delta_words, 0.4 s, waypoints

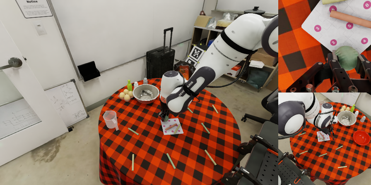R 140 681 575, 0 100 0, -73 0 -68, 32. Camera 709, -3 62 78, 100 4 0

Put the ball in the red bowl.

R right 55 up 82 away 140 tipaway 11 cw 10 tipleft 7 close 32
